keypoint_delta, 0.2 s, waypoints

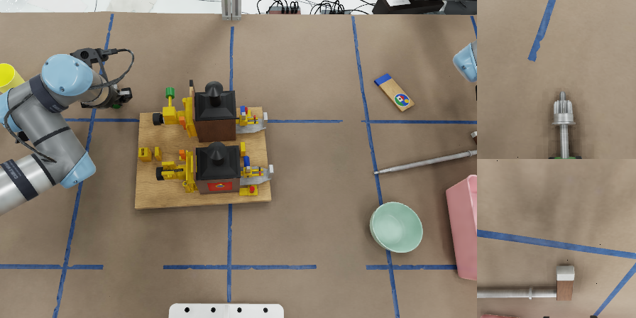R 680 709 387, 14 75 -64, 98 -2 20, 41. L -349 779 460, -8 93 35, 97 0 23, 22. Camera 796, 1 94 35, 100 -1 0

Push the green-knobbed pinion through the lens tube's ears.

R500500500495500499504500501 L500465488483501495525501506
